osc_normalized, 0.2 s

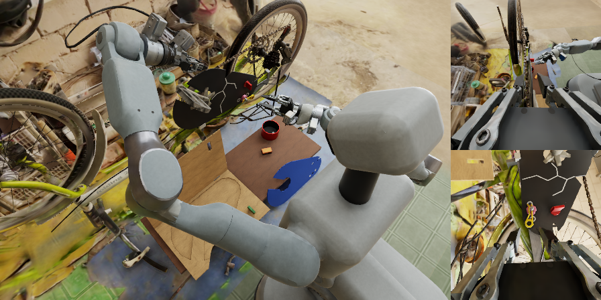R 501 -255 528, 88 48 6, -1 -12 99, 42. L 569 -7 813, -2 -76 -65, -100 2 0, 26. Camera -18 423 1436, 41 -36 -84, -67 -74 0

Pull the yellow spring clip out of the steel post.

[0.073, 0.042, 0.009, 0.000, 0.000, 0.000, 0.17, 0.000, 0.000, 0.000, 0.000, 0.000, 0.000, 0.49]
